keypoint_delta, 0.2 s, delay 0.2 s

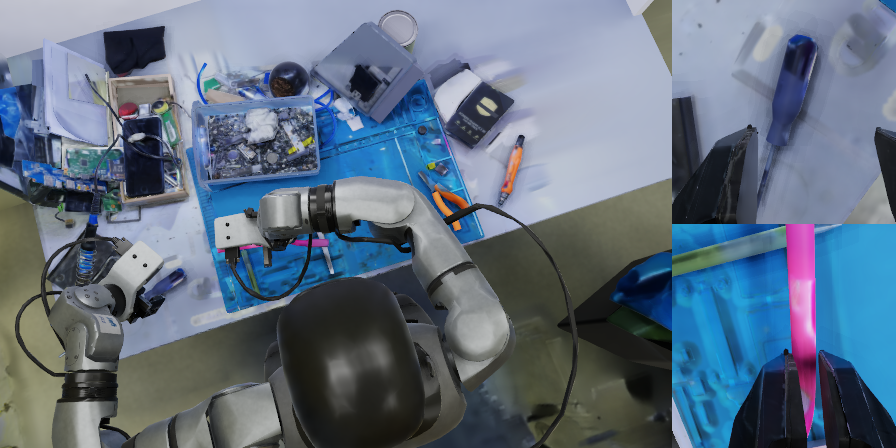R -102 994 179, -17 98 -3, -10 2 99, 9. L -285 952 96, 22 94 27, 78 -1 -63, 47. Camera 1045, 0 98 20, 100 0 0

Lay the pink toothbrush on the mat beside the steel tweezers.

R514501518509500501498499480 L500500500496500503503499497
